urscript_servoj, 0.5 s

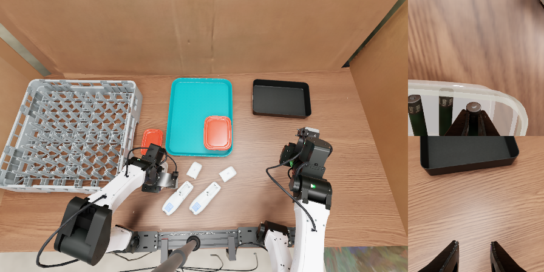R joints -16 57 54 -44 -1 0, 286 -341 234, 68 -22 -70, -29 -96 2, 21. L joints -21 90 44 -44 -1 74, 219 167 24, -1 1 -100, -100 10 1, 9. Camera 54 -33 945, 37 0 -93, -4 -100 -1
servoj([-0.2710, 0.9965, 0.9466, -0.7676, -0.0124, 0.0043]) # right
rq_move(198) # right
servoj([-0.3662, 1.5714, 0.7729, -0.7708, -0.0192, 1.2918]) # left
rq_move(230) # left

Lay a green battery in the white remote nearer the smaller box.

rq_move(195) # right
servoj([-0.4537, 1.4208, 0.8924, -0.9192, 0.0336, 0.9671]) # left
rq_move(255) # left
